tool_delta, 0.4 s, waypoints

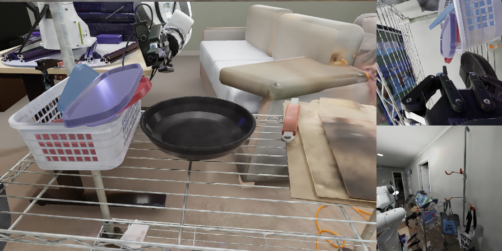R -85 152 614, -19 8 -98, 24 97 4, 31. Camera 285, 0 49 87, 100 -1 0

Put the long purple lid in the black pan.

R505500560504500499500
